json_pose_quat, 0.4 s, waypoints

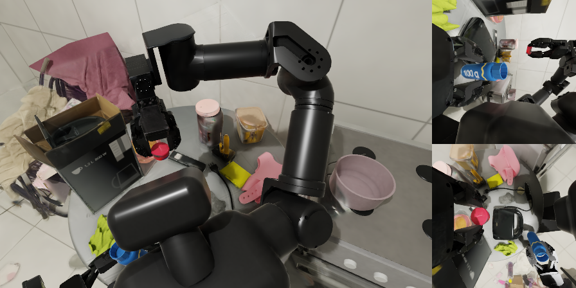R 356 -56 304, 0 0 -100, 16 99 0, 49. L 167 118 161, 19 -97 -17, -97 -22 13, 51. Camera -111 20 808, 60 -33 -73, -50 -87 -1
{"right": {"position": [0.356, -0.056, 0.304], "rotation": [0.001, 0.078, 0.997, 0.002], "gripper": 0.049}, "left": {"position": [0.167, 0.118, 0.161], "rotation": [0.440, 0.622, -0.444, 0.471], "gripper": 0.051}}

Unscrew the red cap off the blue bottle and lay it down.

{"right": {"rotation": [0.002, 0.079, 0.997, 0.002], "gripper": 0.007}, "left": {"position": [0.196, 0.166, 0.100], "rotation": [0.356, 0.644, -0.492, 0.466], "gripper": 0.011}}
